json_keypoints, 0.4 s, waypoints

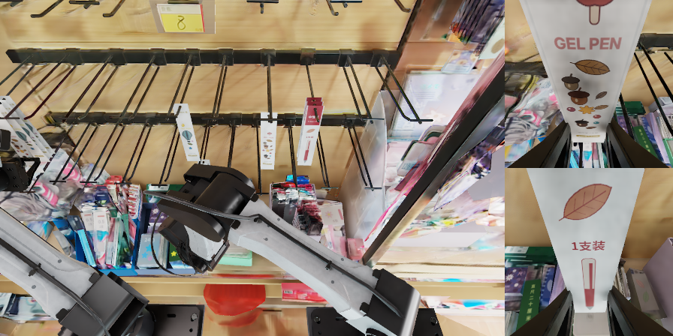R 344 139 300, 89 -2 -46, 0 -100 4, 32. L 345 537 516, 87 -3 -49, -2 -100 3, 32. Camera -82 -1 1051, 61 2 -79, 2 -100 -1
{"right": {"points": [237.7, 141.3, 355.3, 344.2, 165.1, 299.0, 344.1, 113.0, 301.0]}, "left": {"points": [240.3, 540.7, 574.5, 344.7, 511.4, 516.9, 345.6, 563.4, 515.6]}}

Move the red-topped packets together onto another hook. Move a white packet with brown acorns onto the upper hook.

{"right": {"points": [206.0, 143.2, 369.9, 311.4, 153.1, 312.4, 311.4, 133.1, 312.5]}, "left": {"points": [201.6, 539.5, 587.9, 305.7, 529.5, 528.1, 305.7, 549.5, 528.1]}}
